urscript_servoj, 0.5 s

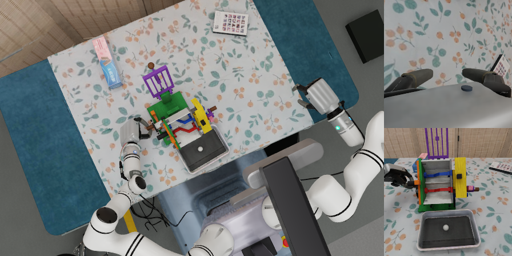R joints 22 -65 -26 -91 -81 107 2, 310 -375 200, 39 43 -81, 86 15 49, 40, tips -11 66 131, -10 129 138, -17 87 81, -34 86 77, -53 91 74. L joints -59 -78 -4 -87 24 35 2, 454 164 70, -14 -66 -74, 96 9 -26, 14, tips -5 76 132, -3 115 139, 7 85 85, 25 87 81, 44 93 78. Camera 255 77 1385, 10 -5 -99, -44 -90 0
servoj([0.3808, -1.1386, -0.4602, -1.5929, -1.4084, 1.8674, 0.0363]) # right
rq_move(151) # right
set_thumb([-0.011, 0.066, 0.131]) # right
set_index([-0.010, 0.129, 0.138]) # right
set_middle([-0.017, 0.087, 0.081]) # right
set_ring([-0.034, 0.086, 0.077]) # right
set_little([-0.053, 0.091, 0.074]) # right
servoj([-1.0272, -1.3549, -0.0754, -1.5105, 0.4233, 0.6137, 0.0366]) # left
rq_move(220) # left
set_thumb([-0.005, 0.076, 0.132]) # left
set_index([-0.003, 0.115, 0.139]) # left
set_middle([0.007, 0.085, 0.085]) # left
set_ring([0.025, 0.087, 0.081]) # left
set_little([0.044, 0.093, 0.078]) # left

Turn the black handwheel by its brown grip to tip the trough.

rq_move(138) # right
set_thumb([-0.011, 0.067, 0.131]) # right
set_index([-0.010, 0.128, 0.138]) # right
set_middle([-0.017, 0.087, 0.082]) # right
servoj([-1.0201, -1.3508, -0.0705, -1.5400, 0.4243, 0.6384, 0.0434]) # left
rq_move(255) # left
